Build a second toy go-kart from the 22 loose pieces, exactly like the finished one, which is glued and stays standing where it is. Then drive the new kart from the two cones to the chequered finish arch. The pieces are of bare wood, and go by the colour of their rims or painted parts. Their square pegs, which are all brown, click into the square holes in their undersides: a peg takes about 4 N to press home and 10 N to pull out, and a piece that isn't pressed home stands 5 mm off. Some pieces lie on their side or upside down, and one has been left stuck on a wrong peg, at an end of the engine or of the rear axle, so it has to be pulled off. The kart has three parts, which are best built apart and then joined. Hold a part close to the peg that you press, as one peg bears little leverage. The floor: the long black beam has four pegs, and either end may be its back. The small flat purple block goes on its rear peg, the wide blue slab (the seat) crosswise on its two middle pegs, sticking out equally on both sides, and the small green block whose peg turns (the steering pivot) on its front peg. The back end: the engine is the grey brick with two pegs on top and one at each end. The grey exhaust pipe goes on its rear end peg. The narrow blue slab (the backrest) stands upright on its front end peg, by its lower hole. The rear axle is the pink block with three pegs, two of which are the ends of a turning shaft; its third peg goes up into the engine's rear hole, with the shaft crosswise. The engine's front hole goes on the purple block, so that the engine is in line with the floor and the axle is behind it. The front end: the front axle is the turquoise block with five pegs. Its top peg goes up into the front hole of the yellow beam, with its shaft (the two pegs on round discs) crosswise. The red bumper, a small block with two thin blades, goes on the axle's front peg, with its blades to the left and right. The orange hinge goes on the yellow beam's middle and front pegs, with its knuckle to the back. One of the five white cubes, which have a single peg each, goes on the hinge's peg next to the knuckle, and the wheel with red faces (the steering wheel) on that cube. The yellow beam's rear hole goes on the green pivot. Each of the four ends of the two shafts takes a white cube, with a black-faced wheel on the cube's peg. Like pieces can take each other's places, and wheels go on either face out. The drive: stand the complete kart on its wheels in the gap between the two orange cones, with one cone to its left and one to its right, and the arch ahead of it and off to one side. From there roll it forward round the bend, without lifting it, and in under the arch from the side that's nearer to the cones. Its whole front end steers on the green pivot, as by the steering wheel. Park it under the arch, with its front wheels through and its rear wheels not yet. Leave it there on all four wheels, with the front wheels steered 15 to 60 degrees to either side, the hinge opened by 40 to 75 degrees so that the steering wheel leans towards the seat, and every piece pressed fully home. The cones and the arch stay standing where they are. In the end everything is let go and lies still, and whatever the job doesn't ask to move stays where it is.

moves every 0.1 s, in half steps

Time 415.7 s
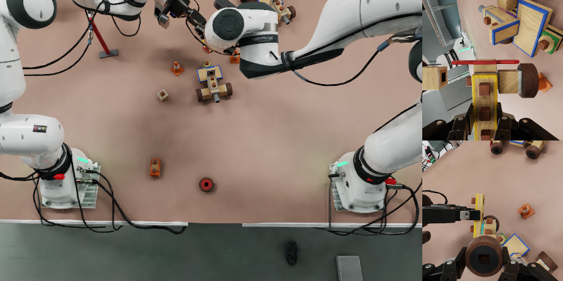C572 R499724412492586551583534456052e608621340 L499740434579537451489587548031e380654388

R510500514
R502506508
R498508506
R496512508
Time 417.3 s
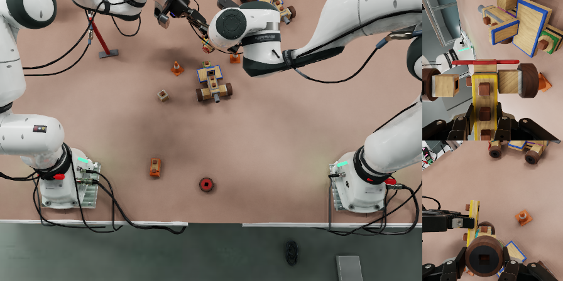C572 R502728415493586551584532457052e608622342 L499741434579537451489587549031e380654388

R476518510498500508490
R478520508496502506490
R480518508496502506490
R482512506
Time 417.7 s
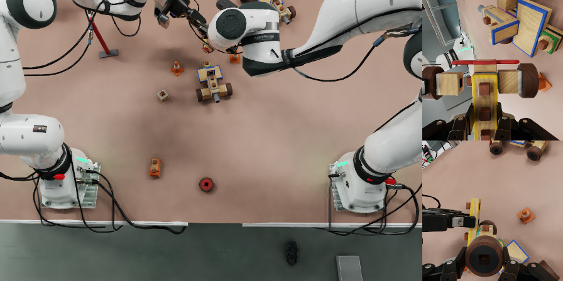C572 R500730415491586550584534457052e607623344 L499741434579537451489587549031e380654388

R488506506
R494500504
hold
R502496500
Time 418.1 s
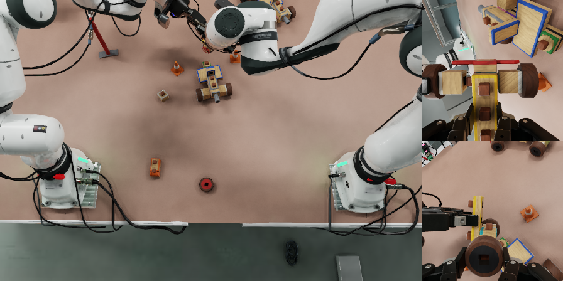C572 R499731416490586550583535456052e606624346 L499741434579537451489587549031e380654388

R504498500
R506500500
R506500500
R506500500
R506502500
R504502500
R504502500
R504502500
R504504500
R504504500
R502504498
R502504498
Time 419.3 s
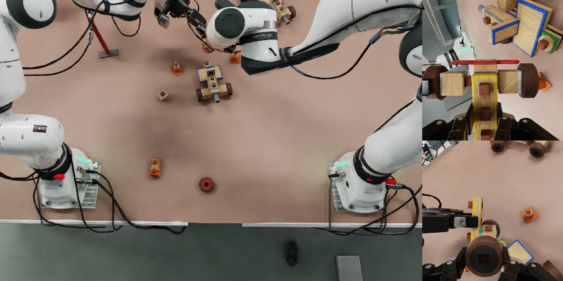C572 R499731417490586550583535456052e606624346 L499740434579537451489587549031e380654388

hold
hold
R500502502
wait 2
R498504502
R498504502
R498506502
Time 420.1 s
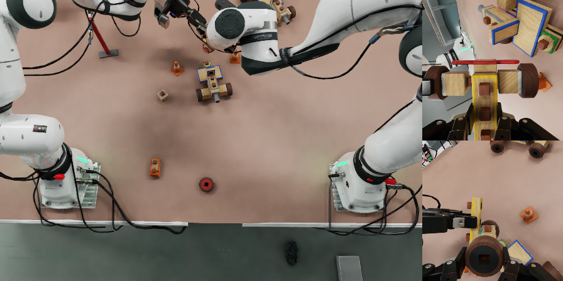C572 R499731417491586550583535456052e606624346 L499740434579537451489587549031e380654388

R496508502
R496506502
R496506502
R496504502
R496504502
R496504502
R496504502
R496504502
R496504502
R496504502
R498504502
R498502502 L502496500
L502496500
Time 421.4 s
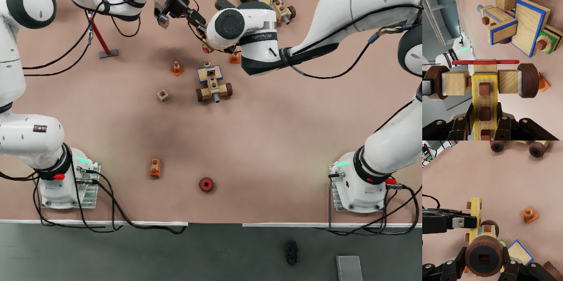C572 R499732417490586550583535456052e606624346 L499741434579537452489587549031e380654388

L502496498
L504496498
R498502500 L504496498
R496502500 L504496498
R496502500 L504496498
R496500502 L504496498
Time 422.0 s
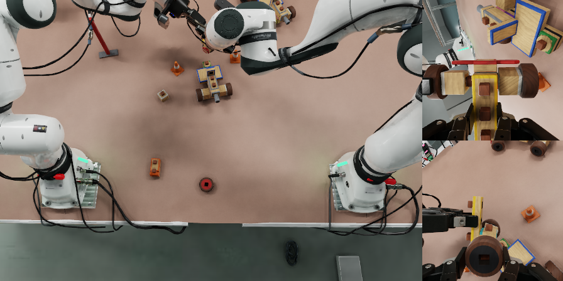C572 R498732417490586550583535456052e606625346 L499741434579537452489587549031e380654388

R498502500 L502496498
R498502500 L502496498
R498502498 L502496498
R496504498 L502496498
R498502500 L502496498
L502496498
R500502502 L502496498
R500502504 L502496498
R502502502 L502496498
R504502500 L502496498
R506504500 L502498498
R506504500 L502498498
R506504500 L502498498
R506504500 L502498498
R506504500 L502498498
R506504500 L502498498
R506504500 L502498498
R506504500 L502498498
R506504500 L502498498
R506504500 L502498498
R508496496 L502498498
R510488492 L502498498
R510482490 L502498498
R512474486 L502498498
R512472482
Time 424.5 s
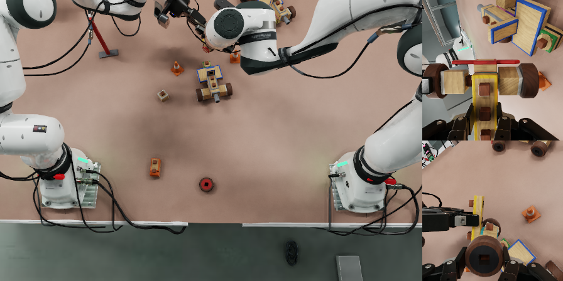C572 R498731417490586550583535457052e606625346 L499740434579537452490587549031e380654388

R512468480
R514474482
R516478486 L498506502
R518482488 L496508504
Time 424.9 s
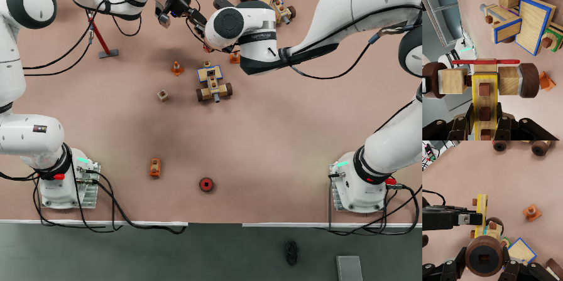C572 R497730416489586550583536457052e606624346 L500739433579536451491587549031e380654388

R518486490 L494508504
R518488490 L494508504
R518490492 L494508504
R518492492 L494508504
R518494494 L494508504
R518496494 L494508504
